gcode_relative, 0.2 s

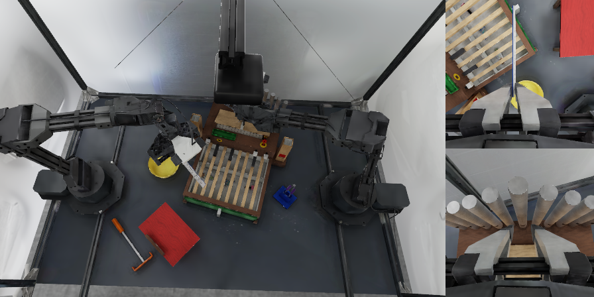R 300 -86 185, 70 -16 -70, -24 -97 -2, 26. L 47 130 247, -16 -19 -97, -68 73 -3, 2. Camera -283 6 998, 43 0 -90, 4 -100 2

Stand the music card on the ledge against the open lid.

T1 G91 G1 X-0.1 Y0.0 Z0.8 A0.0 B0.0 C0.0 S26.0
T2 G91 G1 X23.9 Y1.7 Z-2.0 A-0.9 B6.1 C12.7 S0.0
